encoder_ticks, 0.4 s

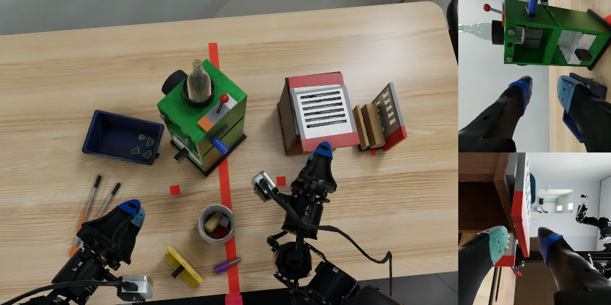R joints 5 20 -53 70 -73 -33 -68, 323 -180 143, 92 -40 0, 0 0 100, 27. L joints 19 -65 37 103 39 30 -7, 244 133 189, 75 -63 -21, -26 0 -96, 25. Camera 149 0 813, 26 -3 -96, -10 -99 0
2100,2273,1449,2841,1222,1667,1277,27,2260,1313,2471,3218,2490,2384,1963,25

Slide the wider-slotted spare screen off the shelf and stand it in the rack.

2117,2275,1456,2824,1238,1668,1291,0,2260,1313,2471,3218,2490,2384,1963,24
